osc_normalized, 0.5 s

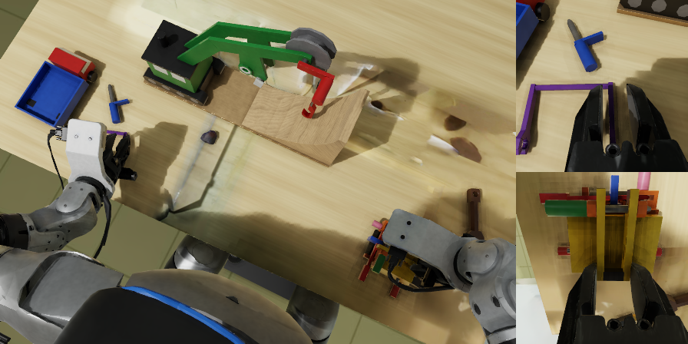R 214 -228 76, -1 17 -99, 100 -5 -1, 28. L 189 301 34, 79 24 -56, 31 -95 3, 20. Camera 107 -5 712, 19 9 -98, 43 -90 0

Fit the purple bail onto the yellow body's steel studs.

[0.000, 0.000, 0.000, 0.000, 0.000, 0.000, 0.59, 0.008, 0.005, -0.079, -0.001, 0.005, -0.001, 0.51]
